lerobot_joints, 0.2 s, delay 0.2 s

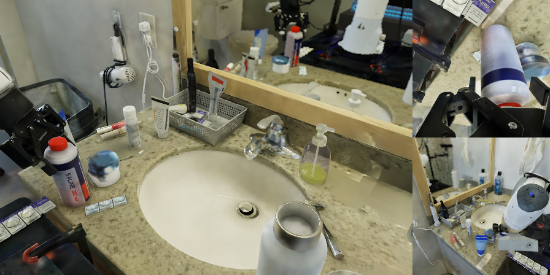R joints 16 -3 36 -159 -45 137 144, 270 196 109, 31 -43 -85, 81 58 0, 78. Camera 63 -366 523, 63 53 -57, 64 -76 0
{"j1.pos": 16.3, "j2.pos": -3.4, "j3.pos": 35.9, "j4.pos": -159.5, "j5.pos": -44.5, "j6.pos": 137.1, "j7.pos": 143.9, "grip.pos": 90}

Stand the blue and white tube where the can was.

{"j1.pos": 19.9, "j2.pos": -10.9, "j3.pos": 37.7, "j4.pos": -159.4, "j5.pos": -32.9, "j6.pos": 133.6, "j7.pos": 136.0, "grip.pos": 100}
